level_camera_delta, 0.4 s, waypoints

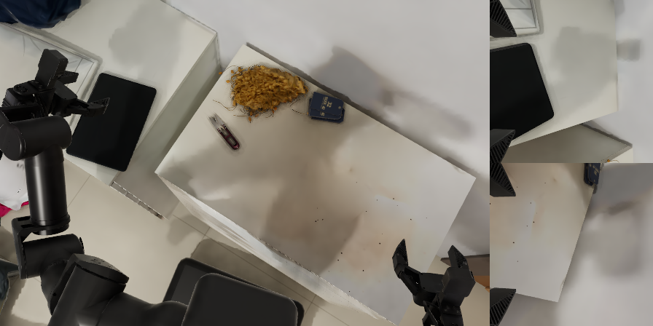R 414 1087 75, 13 58 81, 99 -3 -14, 103. L -384 1132 466, 40 77 49, 78 -1 -62, 103. Camera 1200, 0 97 23, 100 0 0

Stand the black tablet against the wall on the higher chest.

L552570589469469520500
